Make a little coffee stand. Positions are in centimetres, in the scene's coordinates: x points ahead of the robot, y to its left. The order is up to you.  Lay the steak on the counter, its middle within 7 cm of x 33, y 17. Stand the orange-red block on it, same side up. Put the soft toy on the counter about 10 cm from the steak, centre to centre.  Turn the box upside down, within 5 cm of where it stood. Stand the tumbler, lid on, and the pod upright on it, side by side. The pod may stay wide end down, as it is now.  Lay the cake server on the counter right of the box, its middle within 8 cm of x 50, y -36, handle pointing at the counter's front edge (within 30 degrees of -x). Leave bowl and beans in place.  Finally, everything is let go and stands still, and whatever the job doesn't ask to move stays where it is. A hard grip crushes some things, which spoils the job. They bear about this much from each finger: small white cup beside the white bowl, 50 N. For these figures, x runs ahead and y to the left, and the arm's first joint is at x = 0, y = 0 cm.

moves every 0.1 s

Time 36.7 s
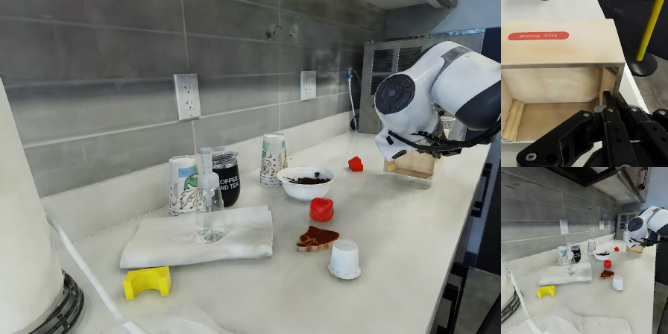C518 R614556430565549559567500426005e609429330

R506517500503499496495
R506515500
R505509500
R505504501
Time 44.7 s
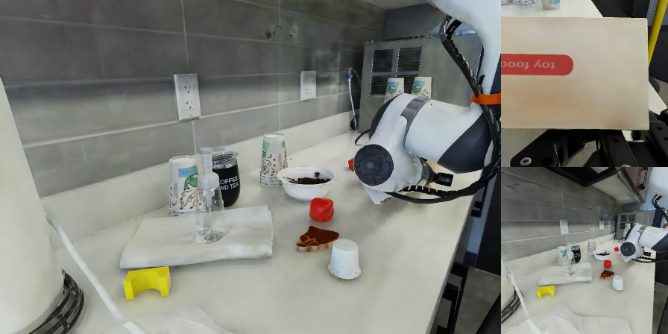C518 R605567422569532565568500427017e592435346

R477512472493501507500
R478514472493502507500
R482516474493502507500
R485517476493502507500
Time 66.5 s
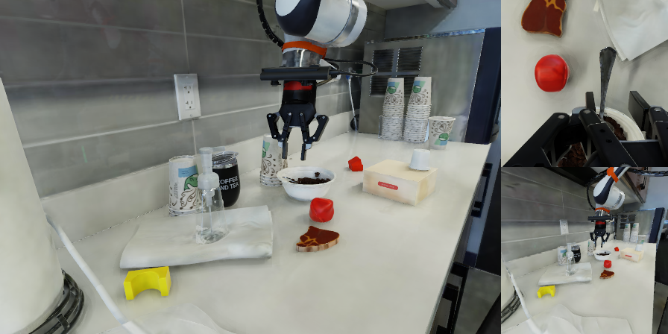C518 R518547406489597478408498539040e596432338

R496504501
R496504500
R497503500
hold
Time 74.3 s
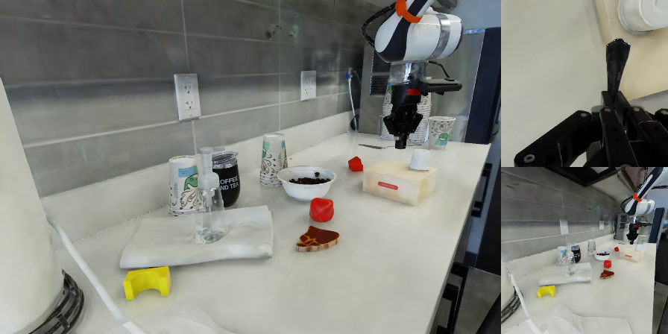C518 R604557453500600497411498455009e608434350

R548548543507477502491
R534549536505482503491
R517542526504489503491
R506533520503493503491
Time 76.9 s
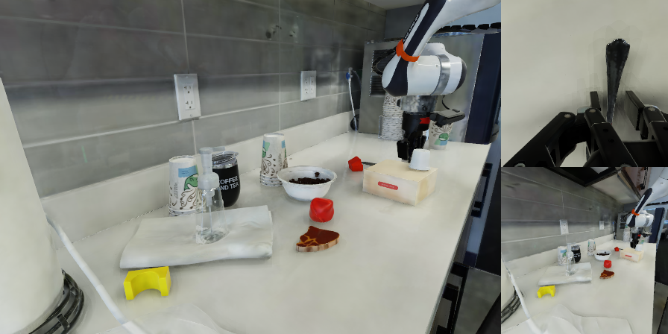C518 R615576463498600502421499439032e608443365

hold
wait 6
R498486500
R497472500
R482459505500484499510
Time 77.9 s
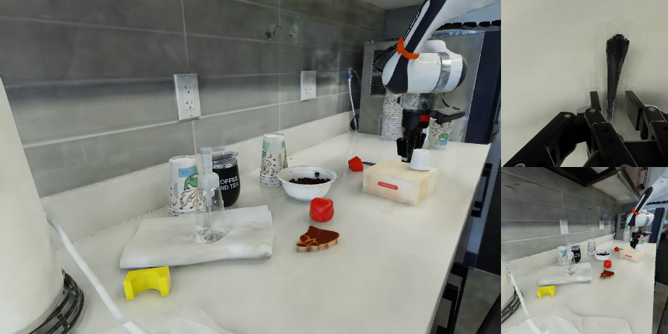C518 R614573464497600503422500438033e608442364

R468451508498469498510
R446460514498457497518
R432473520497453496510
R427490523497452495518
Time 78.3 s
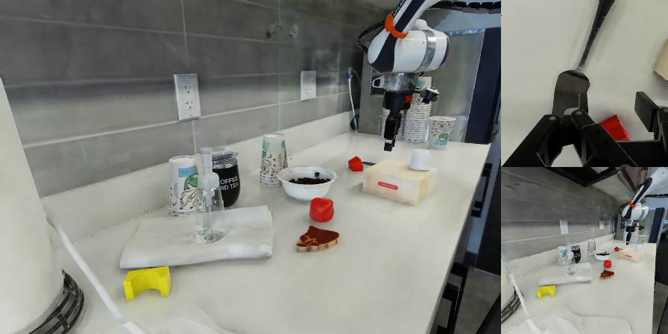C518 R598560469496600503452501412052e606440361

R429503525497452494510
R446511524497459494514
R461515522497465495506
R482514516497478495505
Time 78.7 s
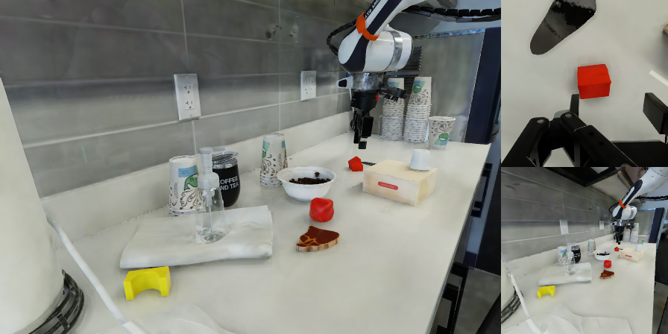C518 R579560474497600502490501400067e602444365

R496510511497487496500
R504506507498494496500
R505504504498497496500
R505503503498498497500
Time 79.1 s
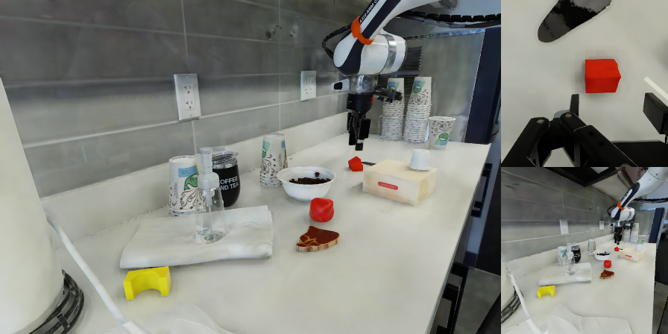C518 R577561476498600501497501400067e601446368

R505503502498498497500
R504503502498499497500
R503503502
R502503502
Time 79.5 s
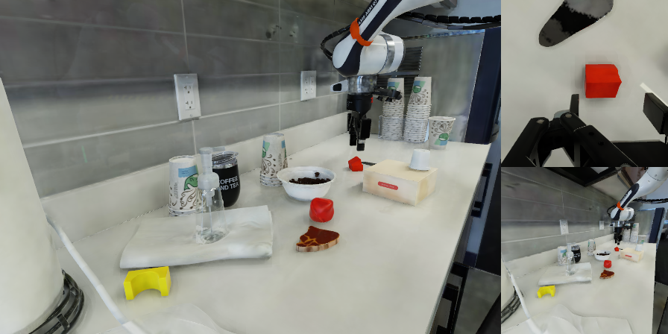C518 R578562476500600500499500400067e600447369

hold
hold
hold
R499498498
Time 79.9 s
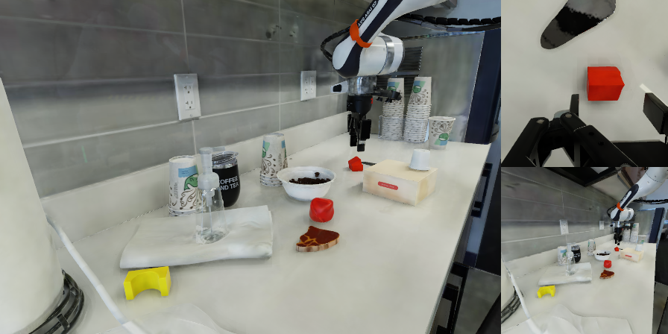C518 R579563477501600499499499400067e600447370

R498498498
R499499498
R500499498
R500499498
R501499498
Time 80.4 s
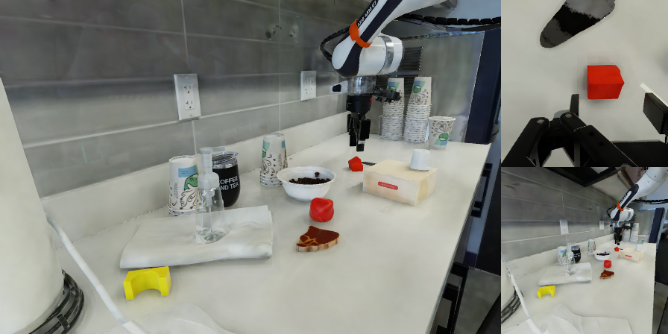C518 R578562476501600499498499400067e600448370

R500499498
R501509499
R501518499
R501528499
R500535500
R500534503
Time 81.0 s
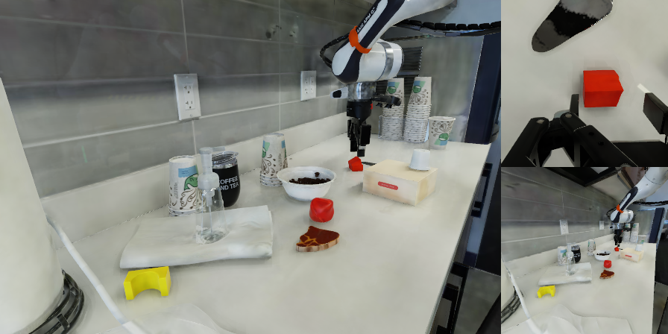C518 R579568475501600497498497400067e600449371

R499530504
R499524505503499501500
R499519505503499501500
R499513504503499501500
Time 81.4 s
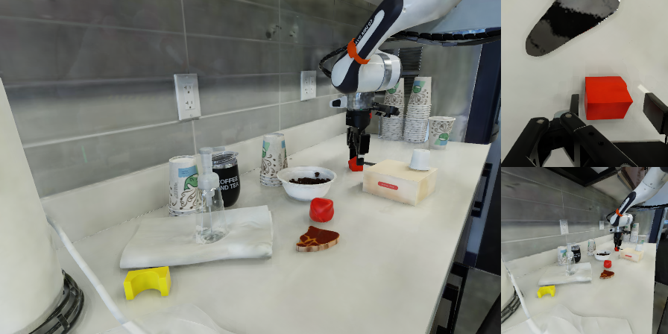C518 R579574475501600497498497400067e600451374

R500509504503499501500
R500506504503499501500
R500505504
R500505503502499501460
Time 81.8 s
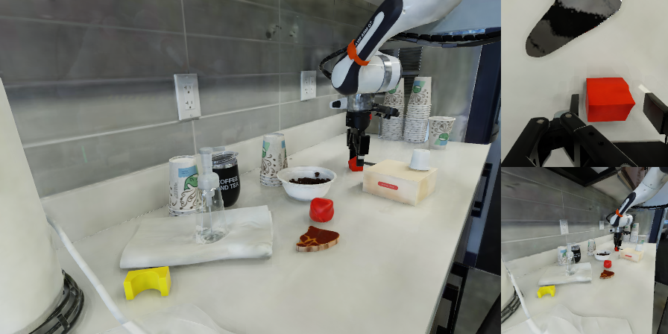C518 R579575476501600498498498400066e600452374

R499505503502499501460
R499505502502499501460
R500504501501499500460
R500503500501499500460
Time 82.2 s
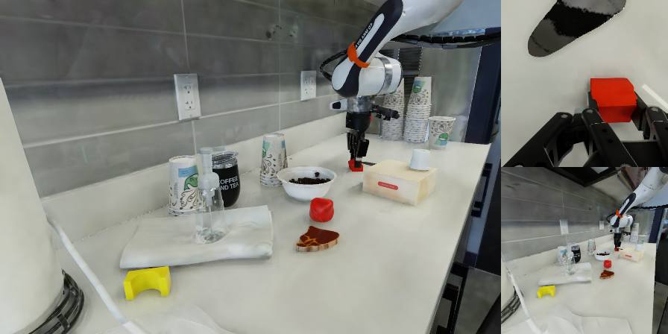C518 R579576476501600499498499400035e600452374

R500501500500499500464
R500500500500499500466
R500500500500499500466
R500500500500500500466
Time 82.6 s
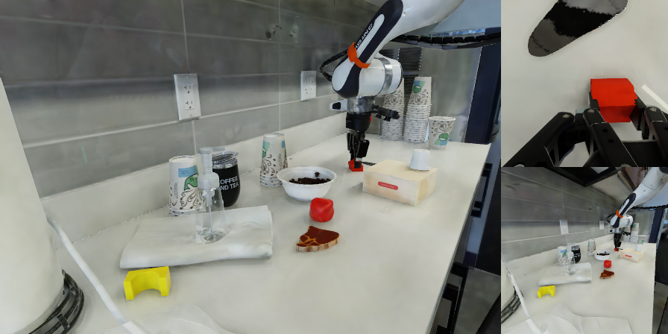C518 R579576476501600500499500400034e600452374

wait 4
R500488500
R500476500
R500465500
R500457499
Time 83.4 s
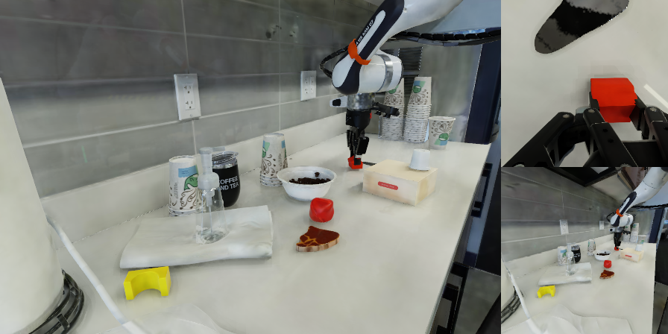C518 R578572477500600501499501400034e600451373

R501465497
R501475495
R501486495
R502493495
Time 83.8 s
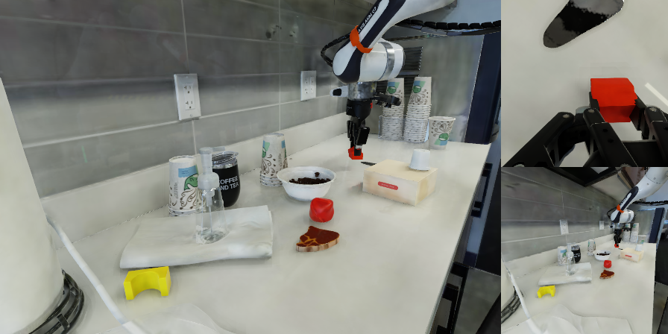C518 R578566477500600502499502400034e601448371

R502495495
R501495495
R501495497
R501495499
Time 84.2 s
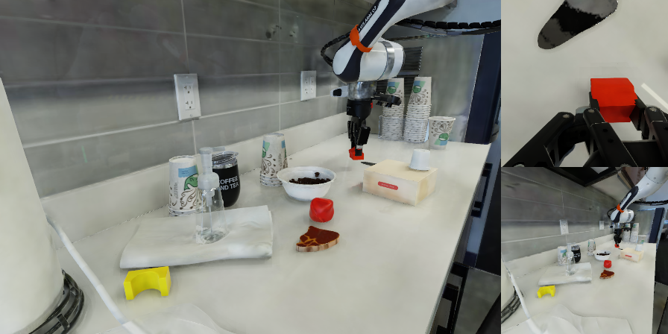C518 R579565476500600500499500400034e601448370

R500496500
R500497500
hold
hold
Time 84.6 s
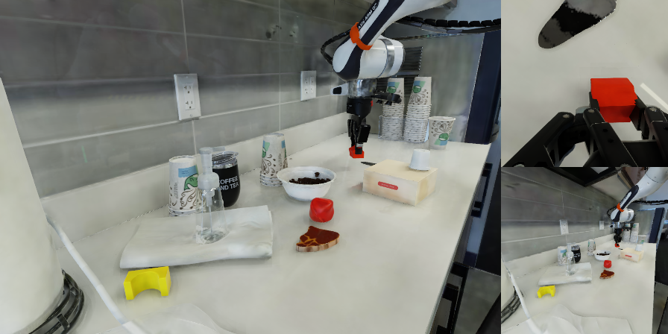C518 R579564476500600499499499400034e601448370

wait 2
R496489492500499500490
R492477484
R484457469500497500490
R478440455500495500490
R471435439501494500490
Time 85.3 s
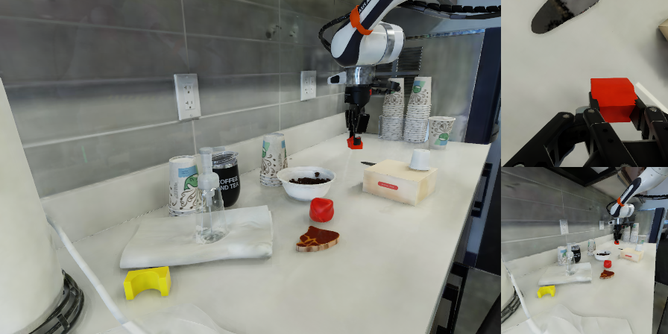C518 R574553471500600499503499400034e601443363

R469435428501494500490
R467448418501494499490
R466461412501494499490
R465478409501494499490
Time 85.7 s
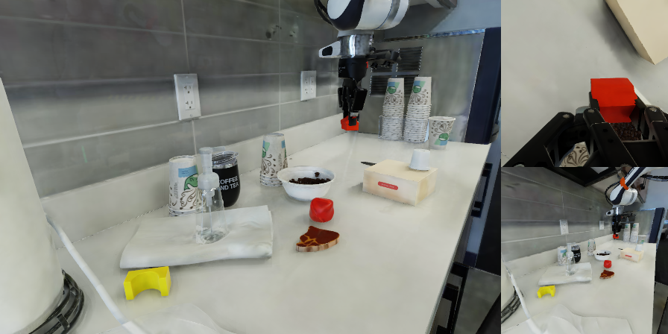C518 R562536450500600499509499400034e603433344

R465490407501494499490
R465498407501494499490
R465502408502494500490
R464504410502495501490
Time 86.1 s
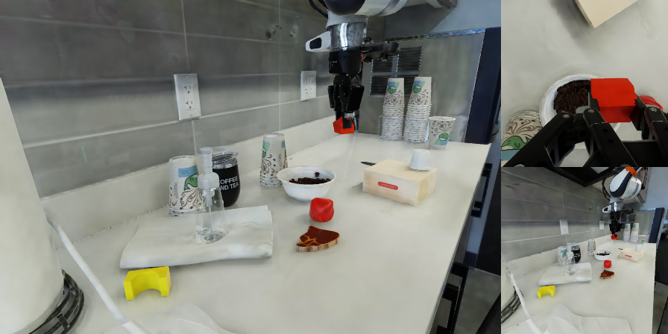C518 R550534424502600498516497401034e606429327

R463505411502495502490
R461513414502496503490
R461520416503496503490
R463536423503495504490
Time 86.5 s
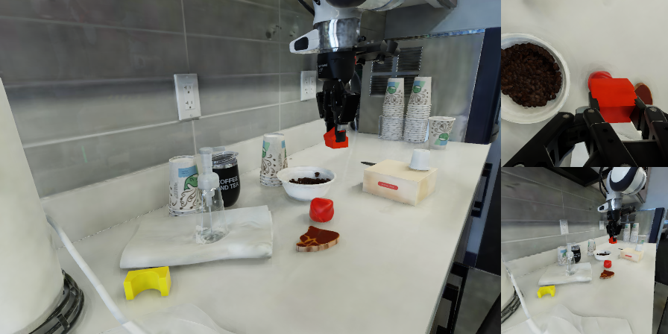C518 R538537398504600498523497403034e610428316

R465548429502495504490
R469561437502495504490
R472569444501496503490
R477567457501497503490
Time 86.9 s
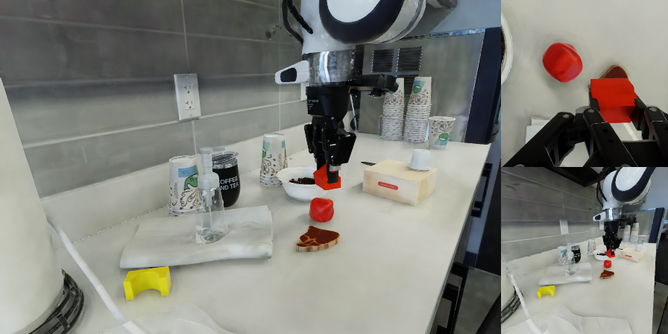C518 R530553379503600500529499404034e608428314

R480564468500498503490
R485551483500500503490
R489541492500501503490
R492530499
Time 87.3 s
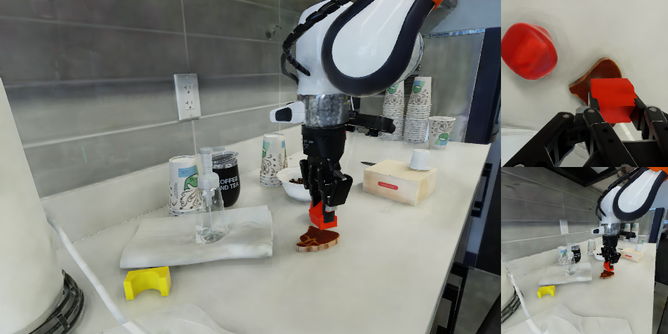C518 R527566372503600499530498405034e603429319

R494523501
R495515502
R495509502
R496505503
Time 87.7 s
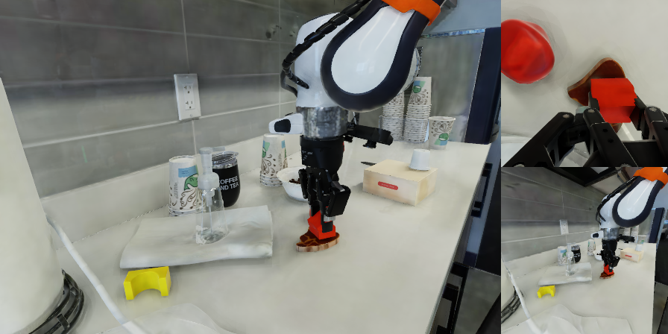C518 R526571372503600498530497405034e600429323

R496504503502500502490
R496503503502500502490
R496503503502500502490
R497504502
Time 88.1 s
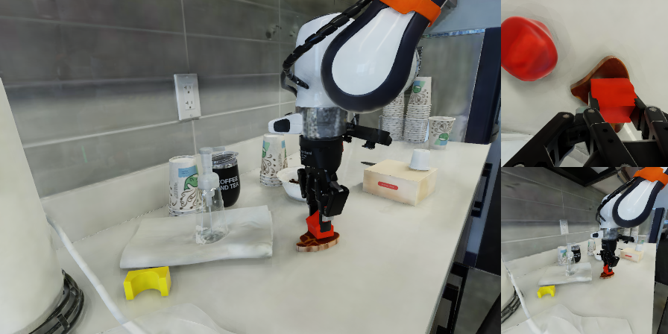C518 R526571372501600499530499405034e599429324

R499504501
R500503500
hold
hold
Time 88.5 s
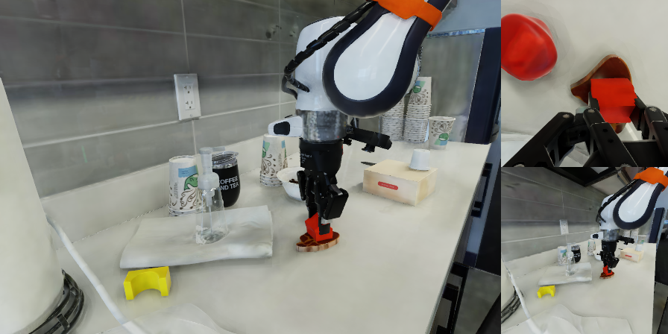C518 R525572372501600500530500405034e599429324

hold
hold
hold
hold
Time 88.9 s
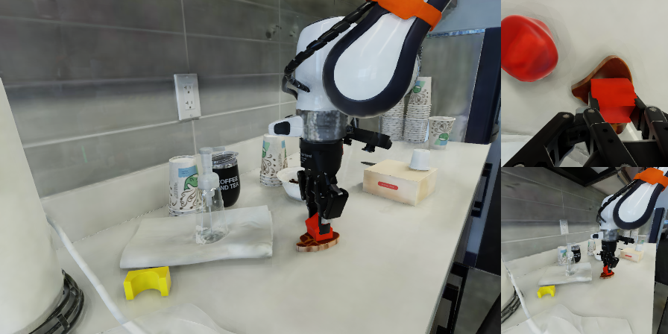C518 R525572372501600500530500405034e599429324

R500499500500500500530
R500499500500500500530
R500499500500500500530
R500499500500500500522
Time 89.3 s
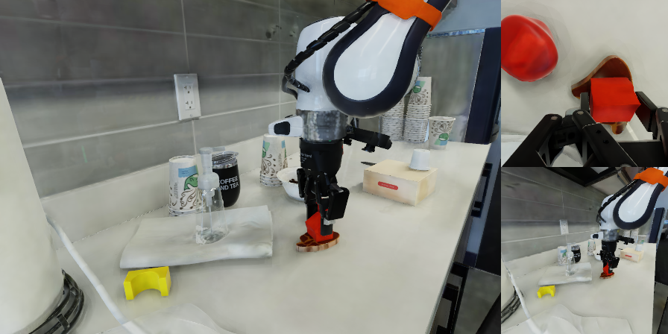C518 R525572372501600500530500405054e599429324

R500499500500500500514
R500499500500500500505
hold
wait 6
R499486501
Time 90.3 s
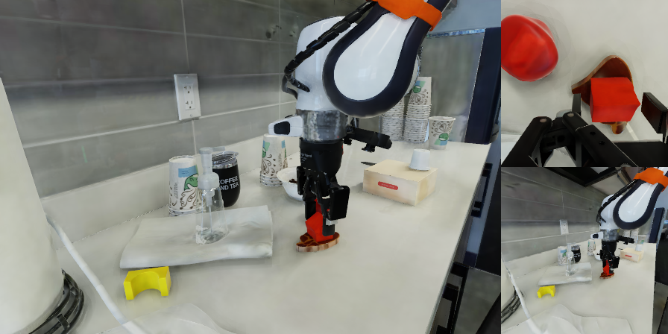C518 R525572372501600500530500405064e599429324

R498473502
R485462515500508501505
R472455527499517502505
R458458540498524504508
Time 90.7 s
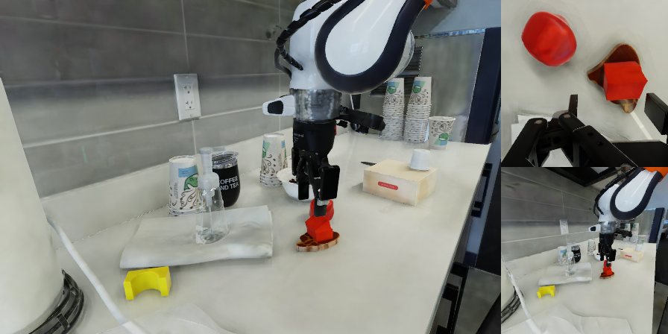C518 R521562378498600503522504402069e601429321

R449465549497527504500
R444473554496526503508
R441480557495524502500
R439485559495523501508
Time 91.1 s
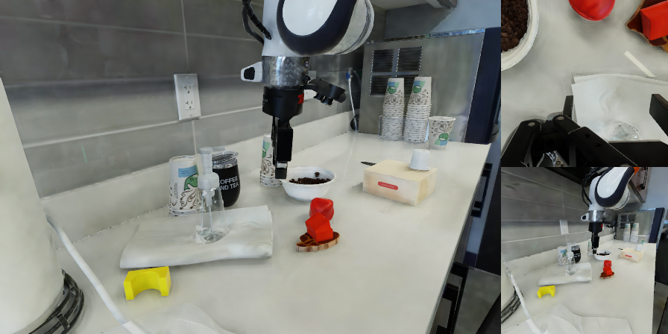C518 R508550390493600505499505400077e598430326

R437487560495523501500
R439489558495524501508
R441489556495525501500
R451493546496522501506
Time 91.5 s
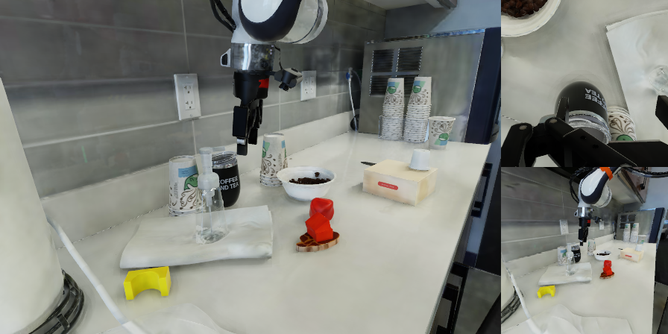C518 R490542409490599505472502404086e589435341

R458496537496519500500
R472502522497512499500
R482506511497507498500
R490509503498503497500
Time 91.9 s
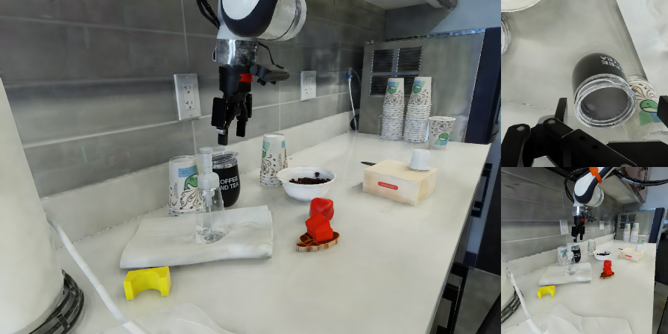C518 R483540416488599505460500408089e584439347

R495509500498501497500
R497508499498500497500
R498508499498500497500
R498507500
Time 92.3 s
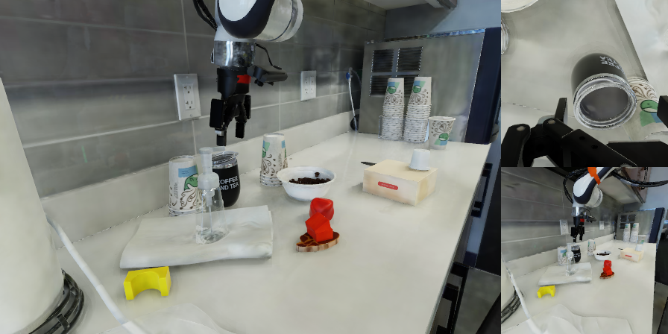C518 R482541416489599504459499409089e583440348

R498506500
R498504500
R500501500
hold
